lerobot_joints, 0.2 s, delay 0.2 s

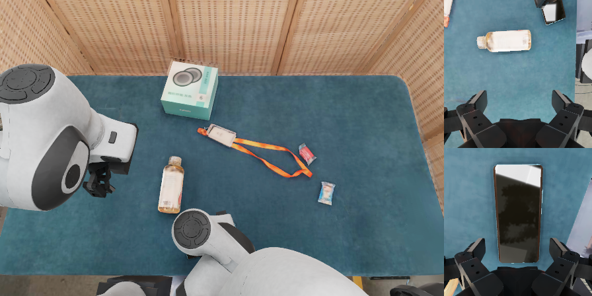R joints 17 2 38 -163 -4 164 84, 204 51 56, -1 0 -100, -94 -33 0, 85. L joints 0 -41 -1 -154 0 112 44, 323 249 302, -2 2 -100, -100 0 2, 85. Camera 162 -9 908, 36 4 -93, 10 -99 0
{"right_j1.pos": 16.8, "right_j2.pos": 2.3, "right_j3.pos": 38.0, "right_j4.pos": -162.6, "right_j5.pos": -4.0, "right_j6.pos": 164.3, "right_j7.pos": 83.8, "right_grip.pos": 100, "left_j1.pos": 0.2, "left_j2.pos": -40.6, "left_j3.pos": -1.1, "left_j4.pos": -154.4, "left_j5.pos": 0.4, "left_j6.pos": 112.4, "left_j7.pos": 44.5, "left_grip.pos": 100}

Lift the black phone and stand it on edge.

{"right_j1.pos": 19.2, "right_j2.pos": 8.5, "right_j3.pos": 31.7, "right_j4.pos": -161.7, "right_j5.pos": -21.4, "right_j6.pos": 168.2, "right_j7.pos": 96.7, "right_grip.pos": 100, "left_j1.pos": 0.2, "left_j2.pos": -40.6, "left_j3.pos": -1.1, "left_j4.pos": -154.4, "left_j5.pos": 0.4, "left_j6.pos": 112.4, "left_j7.pos": 44.5, "left_grip.pos": 100}
